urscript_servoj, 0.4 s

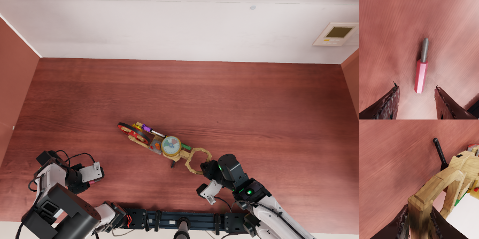R joints 35 54 21 -15 -10 -113, 194 -69 94, 42 53 -74, 30 69 66, 18. L joints 52 85 39 -47 -1 115, 126 408 32, -3 -2 -100, -90 -44 4, 38. Camera 47 17 934, 38 2 -93, 4 -100 -1
servoj([0.6191, 0.9434, 0.3597, -0.2651, -0.1785, -1.9660]) # right
rq_move(205) # right
servoj([0.8994, 1.4813, 0.6808, -0.8169, -0.0187, 2.0085]) # left
rq_move(150) # left

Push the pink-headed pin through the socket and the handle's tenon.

rq_move(255) # right
servoj([0.9005, 1.5113, 0.6469, -0.7564, -0.0271, 2.0140]) # left
rq_move(153) # left
